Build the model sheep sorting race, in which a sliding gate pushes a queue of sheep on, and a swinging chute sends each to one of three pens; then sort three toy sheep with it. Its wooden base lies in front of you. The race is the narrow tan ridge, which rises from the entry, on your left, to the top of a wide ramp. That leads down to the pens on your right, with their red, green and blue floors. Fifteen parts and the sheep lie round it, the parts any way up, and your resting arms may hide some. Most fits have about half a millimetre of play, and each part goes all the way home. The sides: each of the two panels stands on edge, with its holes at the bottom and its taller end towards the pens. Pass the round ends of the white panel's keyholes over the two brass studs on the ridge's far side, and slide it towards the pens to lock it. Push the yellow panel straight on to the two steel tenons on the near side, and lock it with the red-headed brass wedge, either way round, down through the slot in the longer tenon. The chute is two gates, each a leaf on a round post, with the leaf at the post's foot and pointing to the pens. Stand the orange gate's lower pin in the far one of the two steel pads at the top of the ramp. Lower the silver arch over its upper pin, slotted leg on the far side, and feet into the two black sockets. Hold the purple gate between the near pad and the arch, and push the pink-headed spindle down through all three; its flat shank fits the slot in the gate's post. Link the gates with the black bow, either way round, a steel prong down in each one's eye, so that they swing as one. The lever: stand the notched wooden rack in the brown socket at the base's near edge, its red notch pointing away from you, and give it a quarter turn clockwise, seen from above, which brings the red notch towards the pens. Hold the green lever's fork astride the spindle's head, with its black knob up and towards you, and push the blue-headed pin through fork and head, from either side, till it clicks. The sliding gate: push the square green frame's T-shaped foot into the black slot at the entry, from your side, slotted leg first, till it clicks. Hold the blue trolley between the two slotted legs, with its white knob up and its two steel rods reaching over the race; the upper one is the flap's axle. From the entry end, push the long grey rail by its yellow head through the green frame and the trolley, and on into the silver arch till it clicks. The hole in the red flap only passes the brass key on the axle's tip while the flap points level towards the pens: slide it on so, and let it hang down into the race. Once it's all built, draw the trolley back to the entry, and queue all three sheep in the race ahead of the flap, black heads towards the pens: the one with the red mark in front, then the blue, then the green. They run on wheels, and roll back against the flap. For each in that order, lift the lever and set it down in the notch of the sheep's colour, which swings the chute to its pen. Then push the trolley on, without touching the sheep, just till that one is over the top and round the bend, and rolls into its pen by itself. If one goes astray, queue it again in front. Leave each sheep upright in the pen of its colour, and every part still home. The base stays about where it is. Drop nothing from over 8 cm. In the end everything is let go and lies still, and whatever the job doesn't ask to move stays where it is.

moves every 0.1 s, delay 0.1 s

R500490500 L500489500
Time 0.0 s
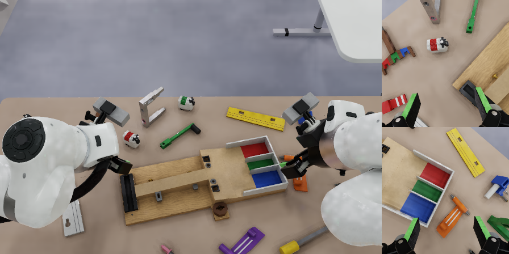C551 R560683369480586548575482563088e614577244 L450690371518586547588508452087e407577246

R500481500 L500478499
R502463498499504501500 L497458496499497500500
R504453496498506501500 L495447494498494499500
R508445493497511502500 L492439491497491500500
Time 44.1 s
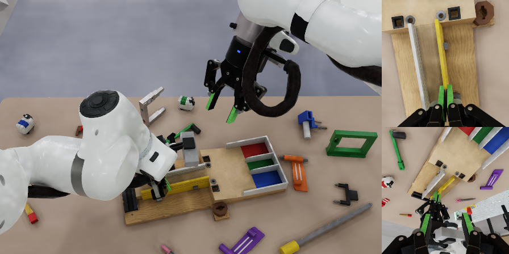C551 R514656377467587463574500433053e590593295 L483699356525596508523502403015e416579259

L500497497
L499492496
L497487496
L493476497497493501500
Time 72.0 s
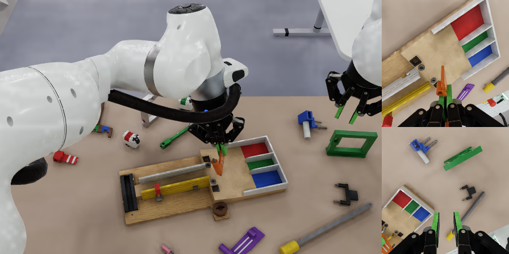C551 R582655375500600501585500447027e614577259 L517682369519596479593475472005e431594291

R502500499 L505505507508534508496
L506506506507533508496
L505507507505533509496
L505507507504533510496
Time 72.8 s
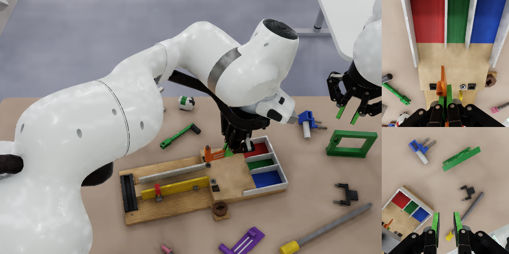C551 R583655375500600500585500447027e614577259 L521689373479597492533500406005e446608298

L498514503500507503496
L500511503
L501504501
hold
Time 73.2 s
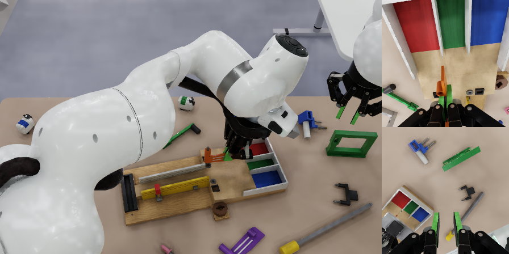C551 R583655375500600500585500447027e614577259 L520695374474596495523501403005e448611299

hold
hold
hold
hold
hold
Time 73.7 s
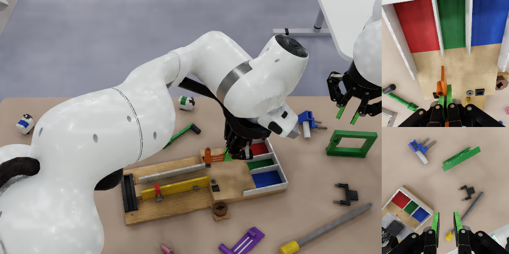C551 R583655375500600500585500447027e614577259 L521695373474596495523501403005e449611299

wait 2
L501501500
L502502499499501500496
L502504499
L501505500
L501505501
L501504501
L501504501
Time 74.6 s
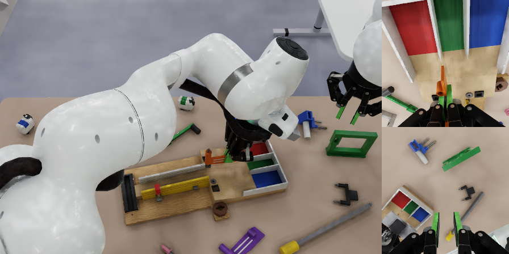C551 R583655375500600500585500447027e614577259 L521696373474596495523501403005e449611299

L501504501
L501504501
L501504501
L501504501
L500503501
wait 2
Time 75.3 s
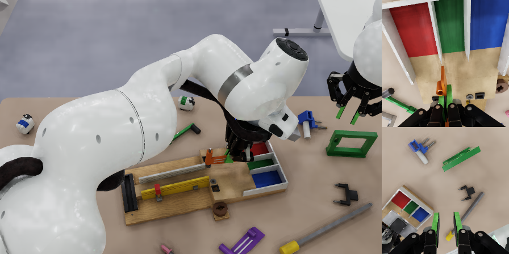C551 R583655375500600500585500447027e614577259 L521696374474597495523501403005e449611300

hold
L499504500
L499506500
L499507500
L498507500
L497506500
L497505499
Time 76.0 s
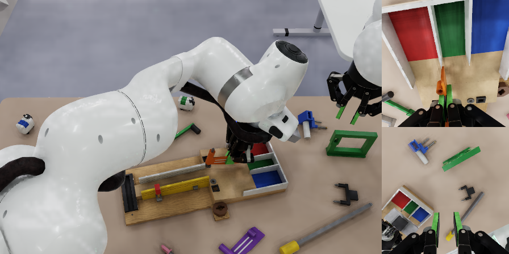C551 R583655375500600500585500447027e614577259 L522698374475597495522500403005e449612300

L498504499
L498504499
L498504499
L498504499
L498504499
L498504499
L498504499
L498504499
L498504499
L498504499
L498504499
L498504499
L498504499
L498504499499500500496
L498505499
L498505499
L498505499
L498505499
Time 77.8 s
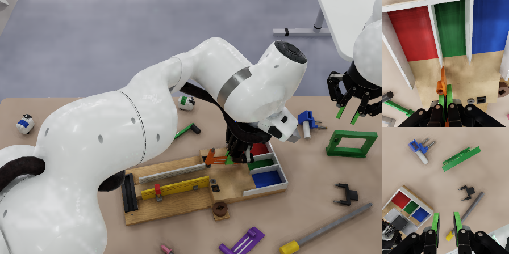C551 R583655375500600500585500447027e614577259 L522698374475597494523500403005e449612300

L498505499
L498505499
L498505499
L498505499
L498505499
L498505499
L498505499
L498505499
L498505499
L498505499
L498502499
L499499500
L499496500
L500493500
L501491500501500494496
L502489499502501488496
L497490497502501486496
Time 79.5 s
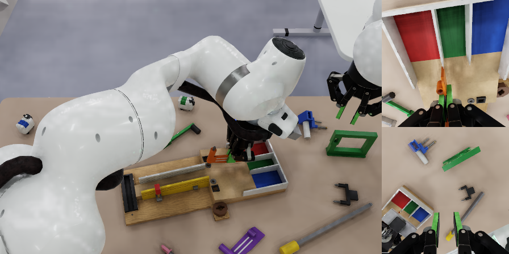C551 R583655375500600500585500447027e614577259 L523696374483598496522500402005e446609299

L496492497502501487496
L501496497501501493496
L500498497
L501497498
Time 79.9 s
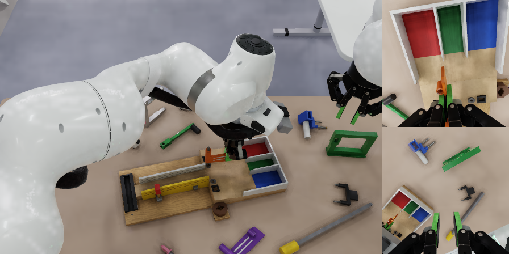C551 R583655375500600500585500447027e614577259 L522695374495600497521499402005e439601296

L501497500
L499497500
L500498500
hold
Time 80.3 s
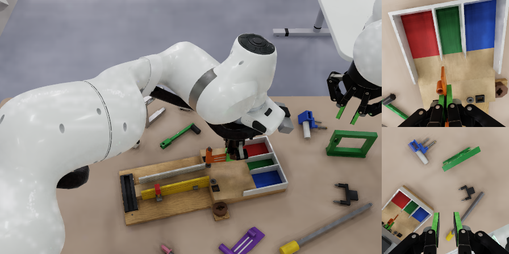C551 R583655375500600500585500447027e614577259 L522694374494600497521498402005e439601296

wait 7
L500501500
L500503500
L500505500
L500506500
L501505501
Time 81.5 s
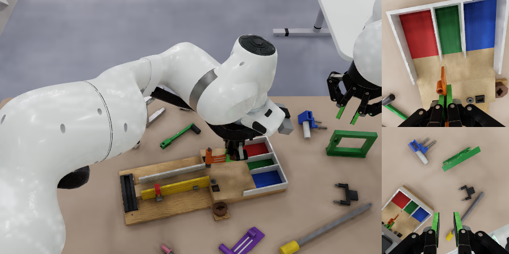C551 R583655375500600500585500447027e614577259 L522696373494600497521498402005e439601296

L500505501
L500503501
hold
hold
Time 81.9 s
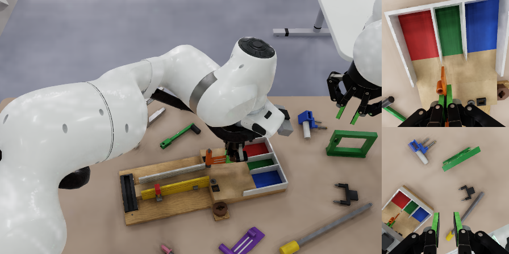C551 R583655375500600500585500447027e614577259 L522697374494600497521498402005e439602296

hold
L500503500
L500506500
L500506500
L500505500
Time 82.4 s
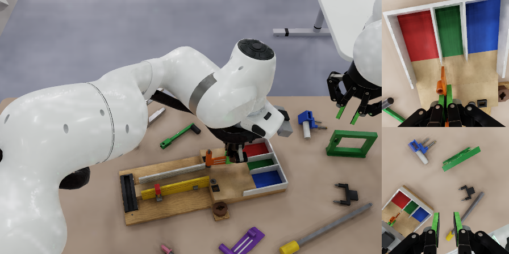C551 R583655375500600500585500447027e614577259 L522698374494600497521498402005e439602297

L500503500
L500504500
L500503500
hold
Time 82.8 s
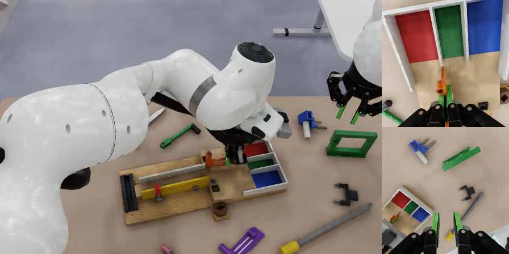C551 R583655375500600500585500447027e614577259 L522699374494600497521499402005e439602297

hold
hold
L500499500500500500514
L500498500500500500513
L500497500500500500512
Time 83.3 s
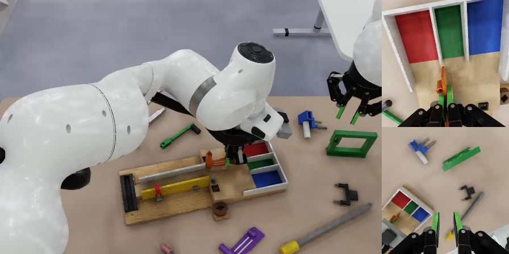C551 R583655375500600500585500447027e614577259 L522699374494600497521499402015e439602297

L500496500
L500490500
L501485500
L500471499500496500500
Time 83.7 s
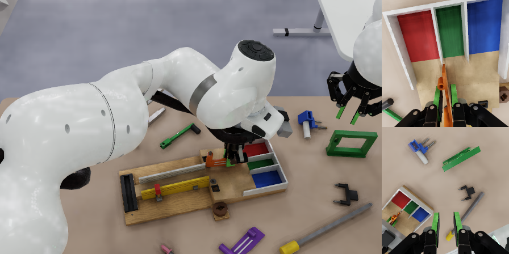C551 R583655375500600500585500447027e614577259 L522697374494600498521499402018e439601296

L499461498499492500500
L482451494500476500500
L467449490501463499500
R492502503504494501500 L452456485501460499500
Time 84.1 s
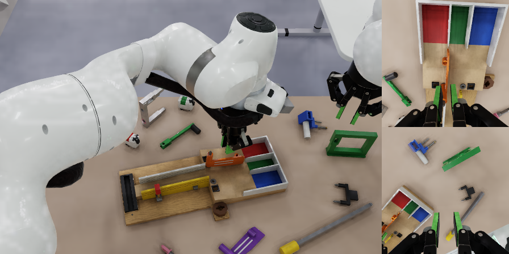C551 R583655375500600500585500447027e614577258 L518681373495600497547500411018e436597291

R483505506507488502500 L447464481501459499500
R464512510511484502500 L445473481501459500500
R452517514513481501500 L444475481501460499500
R441520517513481501500 L443477481501460499500
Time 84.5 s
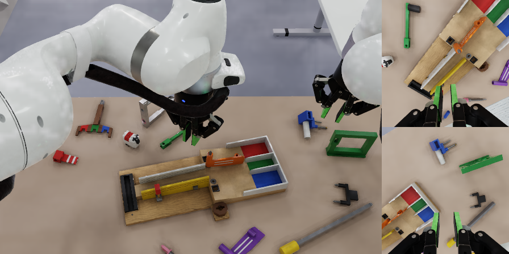C551 R569659379496599515595509469027e613577258 L492664366497600496593501463018e423583272

R441521519512482502500 L442480481501459499500
R441519521512482502500 L443484480501459500500
R440520520512482502500 L444487480501460500500
R439520519511483502500 L445491482502460500500
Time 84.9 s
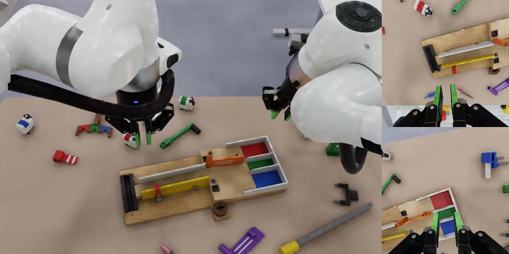C551 R546666385489595528599513495027e608578264 L470657359499600497598501517018e415578257

R440520520511483502500 L447493483502459499500
R439518520511483502500 L455500485502461499500
R439518520511483502500 L462504487501464499500
R439519520511482502495 L479509492501474500500
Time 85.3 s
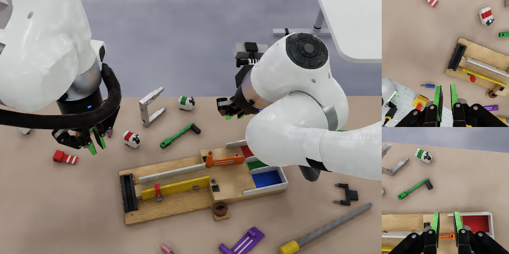C551 R517675393476588541595514526027e596582276 L447656352501600499566500575018e409578241

R438520521511482502495 L490510496501482500500
R438519521511482502500 L500506499501491500500
R438518520512482502500
R441517520512481502500 L501498500
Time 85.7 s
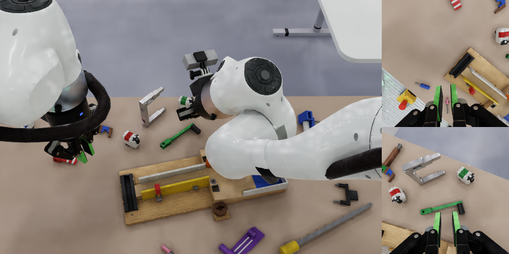C551 R494682400464581546586509551022e585590287 L444659352500600500553500585018e409578238

R444518519512480502500
R461512516511483502500
R475507511509486503500
R491501504504492501500
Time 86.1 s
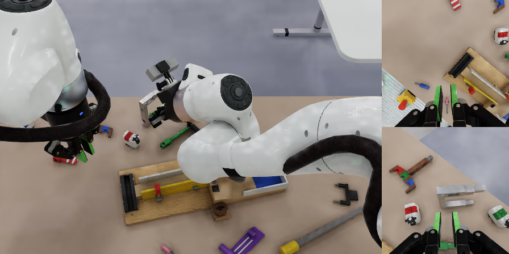C551 R474688406449572548569500572022e578602300 L445658352500600501553499585018e409578238

R497499502
hold
hold
hold
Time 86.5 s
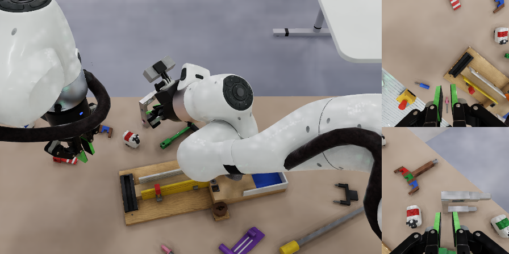C551 R473688406447570547565499576022e580603302 L445658352501600501553499585018e409578237

hold
hold
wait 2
R496504502
R493507504
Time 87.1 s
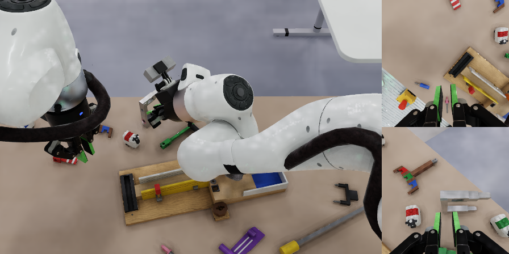C551 R473689407447571547566500576022e579605303 L445658352501600501553499585018e409578237

R489512507499501500500
R487513509
R487513510
R489512510
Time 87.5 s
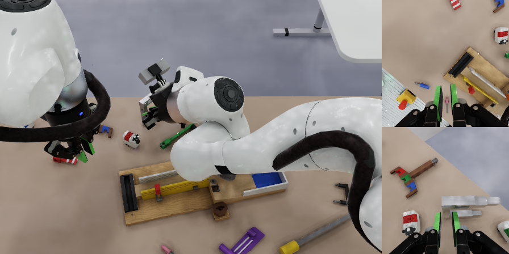C551 R469693409447571546566501575022e576609305 L445658352501600501553499585018e409578237

R493509508
R495505506
R496503503
R498502502
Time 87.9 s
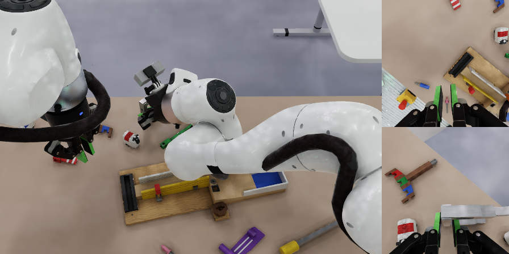C551 R466697412447571546566501575022e573613307 L445658352501600501553499585018e409578237

R499501501500500499478
R499500501500500500478
R500500501500500500480
R500500501501500500486
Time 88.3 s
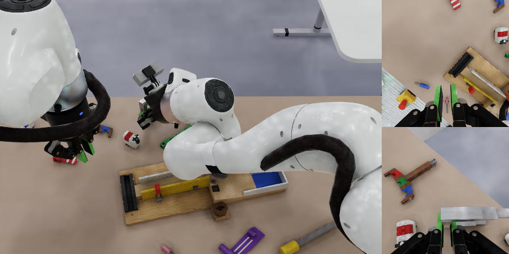C551 R465697412447571546566501575013e573614307 L445658352501600501553499585018e409578237

R500500500501500500486
R500500500500500500486
hold
hold
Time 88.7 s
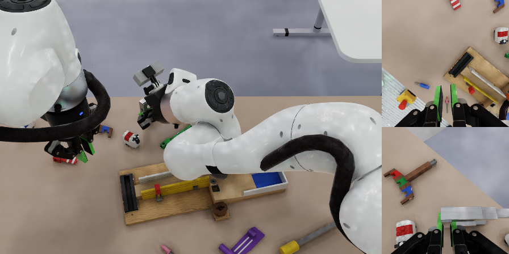C551 R465697412447571546566500575013e573614307 L445658352501600501553499585018e409578237

hold
hold
R500493500
R500485500
R500473500
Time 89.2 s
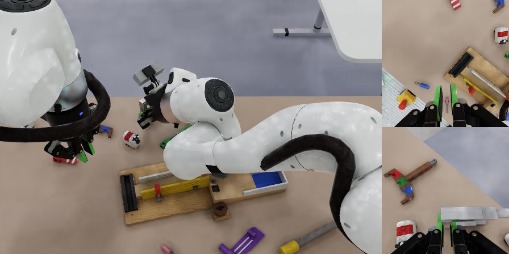C551 R465695412447571546566500575013e573613307 L445658352501600501553499585018e409578237

R500467500
R500479500
R500494500
R500503500
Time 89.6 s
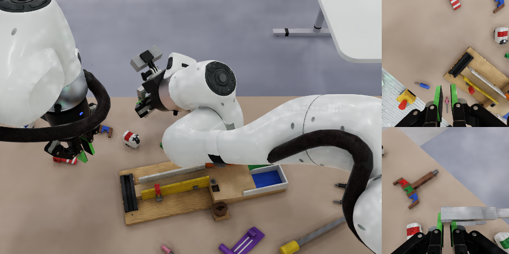C551 R465687412447572546566501575013e575609305 L445658352501600501553499585018e409578237

hold
R500498500
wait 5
R502489498500500501490
R503479497499499502490
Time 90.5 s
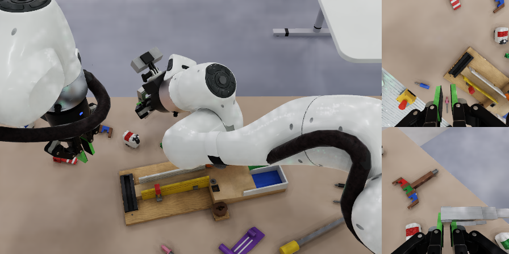C551 R465687412447571546566501575013e575609305 L445658352501600501553499585018e409578237

R510466488497498504490
R516462481496497506490
R525462471495496508490 L504500501503503494500
R529466465494496508490 L509500503506506489500
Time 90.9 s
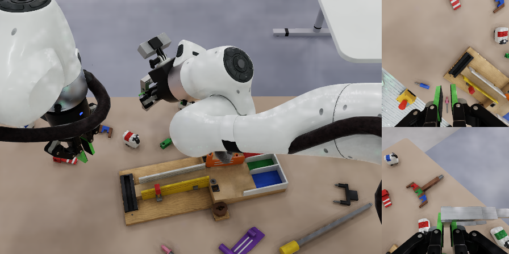C551 R469672407441569542564508576013e584601302 L445658352502600501554498584018e409578237

R533471462495496509490 L524500507512511479504
R532475461495496509490 L540501511515515472500
R520487475497497506490 L527503507510509481500
R520489478497497505490 L531504509510510481506
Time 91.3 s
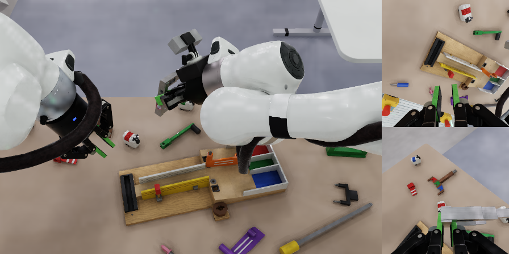C551 R483660392431564533558522579013e603589293 L456659355535593515561466571022e403579231

R511492482497498504490 L526497508508508487506
R521489476497498505490 L538503511511510478505
R515491481498499504490 L522503507507508487500
R522491475497497506490 L535504511509510481500
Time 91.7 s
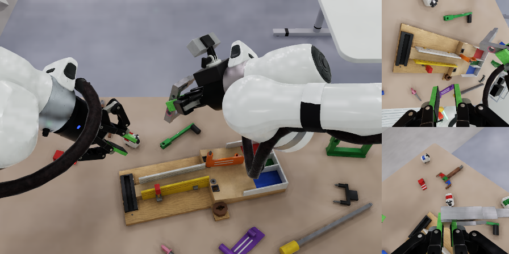C551 R489656383426561529554529579013e612586289 L470658358559578520558441557028e399579234

R517494481497498505490 L525502508508508487500
R525490472497497507490 L536503512510509480500
R515493481498498505490 L528505509508508486500
R522497474497497507490 L536508512508508484500
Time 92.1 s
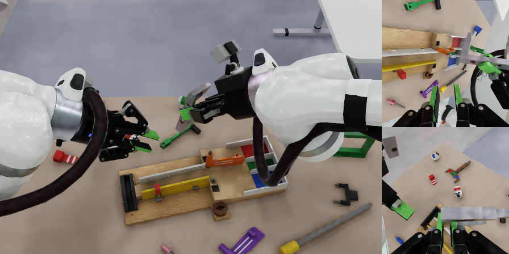C551 R497653374420556523549536580013e627586286 L482659361578560520549423540028e398578243

R525501470495497509490 L540513512509508485500
R524505471495497509490 L533512510506505489500
R517510485497498507490 L518510508502501497500
R501508495499498503490 L505499503
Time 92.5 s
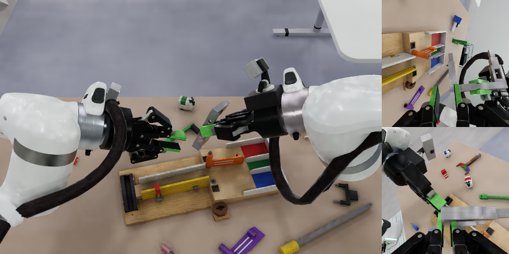C551 R506657364414548516541547578013e643591286 L494663365586547518540414530028e403578254

R497501499
R500497502 L500502500
hold
hold
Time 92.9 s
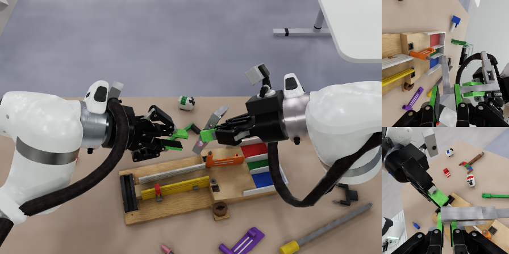C551 R505657364413547515540547579013e645593289 L494663365586547518540414530028e403578254

hold
L506505501
L513509503
L516510504
L514507505
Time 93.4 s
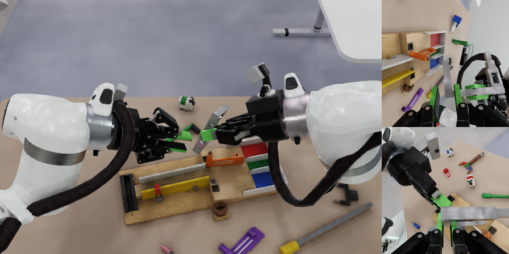C551 R505657364413547516540547579013e645593288 L498666365586547518541414531028e405578256

L509504503
L508504502
L507504502
L506503503
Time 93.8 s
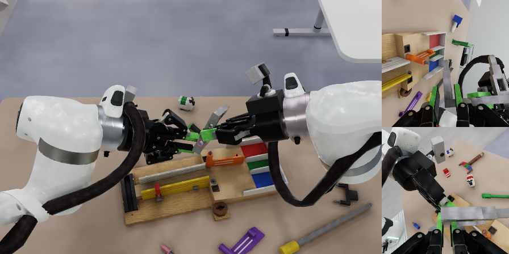C551 R505657364413547516540547579013e645593288 L502668366586547518541414531028e408578259

L506503503
L507503502
L506503501
L503502502501499500472
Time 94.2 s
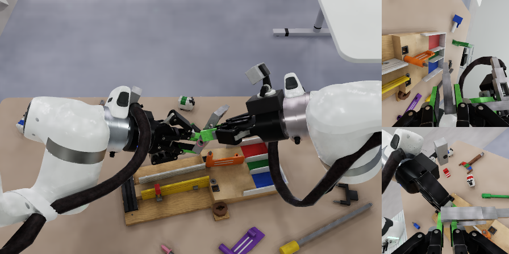C551 R505657364413547516540547579013e645593288 L504669366586547518541414531028e410578260

L501500501501499500472
L501500500500500500475
L500501499500501500485
L500501499500501500486
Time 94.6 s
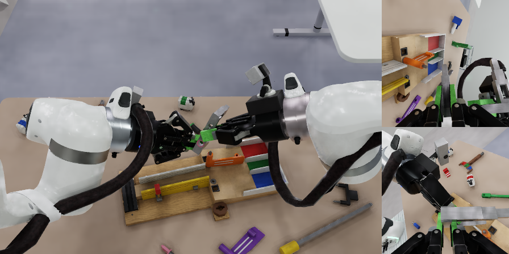C551 R505657364413547515540547579013e645593288 L504669367586547519540414530014e411578261

L500501499500501500486
hold
hold
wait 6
R500499500500501500514
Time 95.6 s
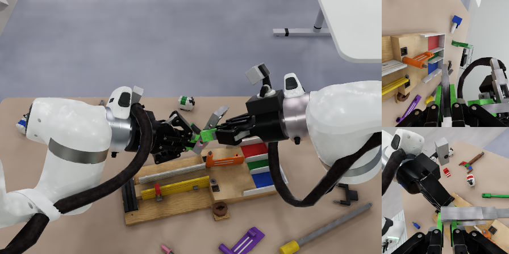C551 R505657364413547515540547579013e645593288 L504669367586547519540414530014e411578261

R501499500500501500511
R502499500500501500511
R502501497 L500496502
R509498496 L500496502
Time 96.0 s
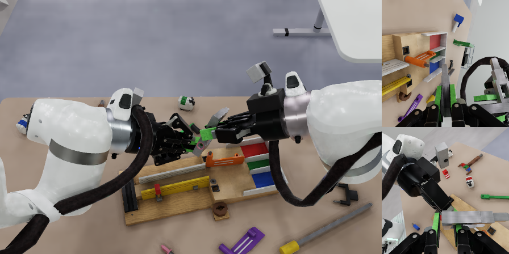C551 R505656365413547517541547578024e645592287 L504670366586547518541414530014e411578261

R516495493 L500497502
R523493493 L500497501
R523492492 L500497501
R516489492 L500495501495495499490
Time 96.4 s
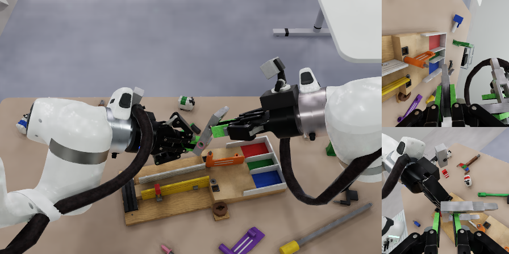C551 R513651364413547517541547578024e649591280 L505670366586547518541414530014e411578261

R510486493 L501492500490492499490
R507477498494504498500 L504492496484487500490
R509469503489510496500 L505494492478484501490
R508477504480520492500 L507499490475482501490
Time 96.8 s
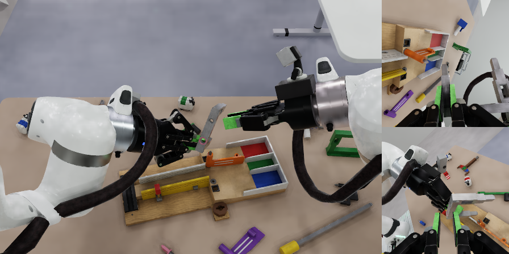C551 R518640364415549520547552572024e648587270 L506668365583552521533424556014e410578259

R505491502476524492500 L507500490474481500490
R503503500483518493500 L504501494486488500490
R504500501481519493500 L505501493486489501490
R507500503474526493500 L505504492477483500490
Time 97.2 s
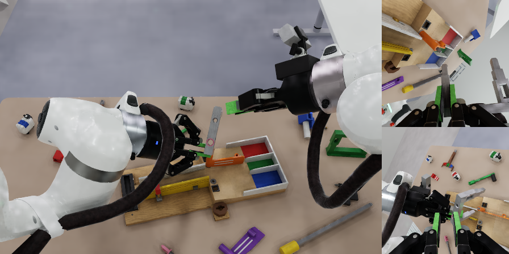C551 R519637365427562527568564537024e634580257 L508670362579558522517445581014e410578257

R506502505470531489500 L508509489473480501490
R503503504468533489500 L509511490474480500490
R507506505467535489500 L507518491474481501490
R508506505466536489500e475498520 L506521493474481501490
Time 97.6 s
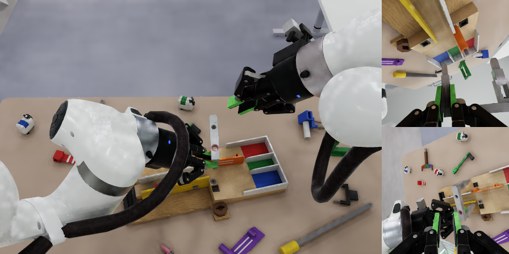C551 R520637367444579525579560488024e625577254 L511675357573566519495477597014e412578257

R506508505467536489500e473500528 L504523497482486501490
R506509506467535489500e467501532 L503523500490492500490
R505512506468533489500 L501517502496496499490
R502513505470530491500 L501510503
